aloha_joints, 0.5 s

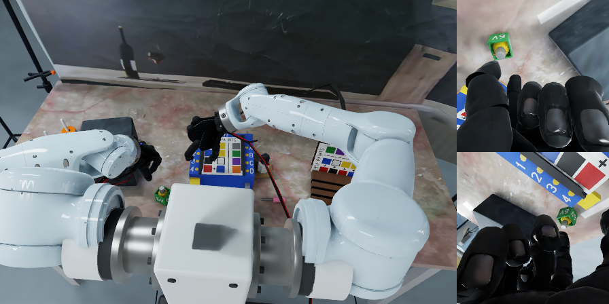R joints -16 -64 -3 -83 -66 -40 -11, 396 66 173, -10 0 -99, -8 -100 1, 46, tips -40 -114 201, -14 -169 194, -7 -127 124, 12 -123 117, 18 -112 91. L joints 55 -13 -24 -131 35 30 -36, 332 210 147, -19 -27 -94, 97 9 -22, 22, tips -6 131 209, 9 150 197, 4 121 123, 13 120 110, 28 119 94. Camera -191 -32 915, 64 2 -77, 7 -100 3
[0.956, -0.224, -0.427, -2.295, 0.614, 0.525, -0.630, 0.24, -0.006, 0.131, 0.209, 0.009, 0.150, 0.197, 0.004, 0.121, 0.123, 0.013, 0.120, 0.110, 0.028, 0.119, 0.094, -0.273, -1.111, -0.051, -1.445, -1.150, -0.702, -0.199, 0.48, -0.040, -0.114, 0.201, -0.014, -0.169, 0.194, -0.007, -0.127, 0.124, 0.012, -0.123, 0.117, 0.018, -0.112, 0.091]

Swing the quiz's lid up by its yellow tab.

[0.892, -0.476, -0.273, -2.253, 1.490, 0.399, -1.219, 0.27, -0.006, 0.131, 0.209, 0.009, 0.150, 0.197, 0.004, 0.121, 0.123, 0.013, 0.120, 0.110, 0.028, 0.119, 0.094, -0.417, -0.975, -0.208, -1.795, -1.712, -0.213, -0.098, 0.51, -0.040, -0.114, 0.201, -0.014, -0.169, 0.194, -0.007, -0.127, 0.124, 0.012, -0.123, 0.117, 0.018, -0.112, 0.091]
